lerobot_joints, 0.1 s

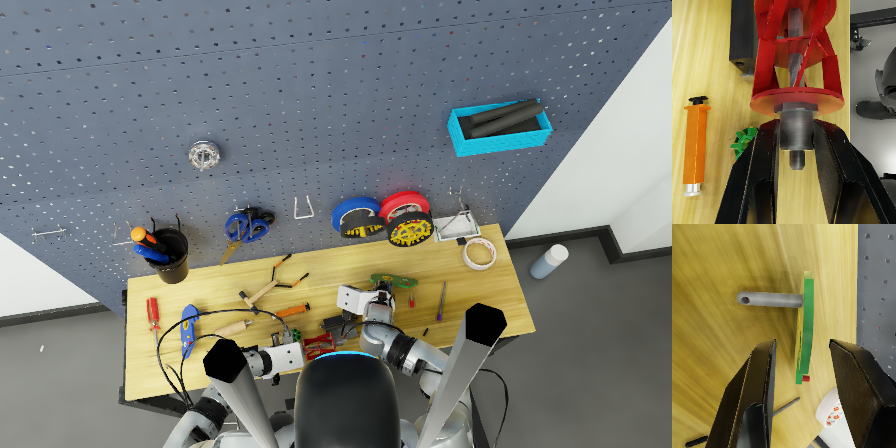R joints -48 -19 58 12 -25 67 23, 339 -108 77, 60 -13 -79, 77 -16 61, 30. L joints -8 45 -30 -2 7 2 -35, 210 83 63, 32 -63 -71, -95 -19 -26, 18. Camera 6 17 1128, 43 -3 -90, -4 -100 1
{"right_j1.pos": -47.5, "right_j2.pos": -19.4, "right_j3.pos": 57.7, "right_j4.pos": 12.1, "right_j5.pos": -25.1, "right_j6.pos": 67.4, "right_j7.pos": 22.7, "right_grip.pos": 36, "left_j1.pos": -8.3, "left_j2.pos": 45.0, "left_j3.pos": -30.3, "left_j4.pos": -2.3, "left_j5.pos": 7.1, "left_j6.pos": 2.1, "left_j7.pos": -35.4, "left_grip.pos": 22}

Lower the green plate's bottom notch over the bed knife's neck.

{"right_j1.pos": -47.3, "right_j2.pos": -16.3, "right_j3.pos": 55.1, "right_j4.pos": 19.0, "right_j5.pos": -24.8, "right_j6.pos": 63.8, "right_j7.pos": 18.2, "right_grip.pos": 36, "left_j1.pos": -8.3, "left_j2.pos": 45.0, "left_j3.pos": -30.3, "left_j4.pos": -2.3, "left_j5.pos": 7.1, "left_j6.pos": 2.1, "left_j7.pos": -35.4, "left_grip.pos": 4}
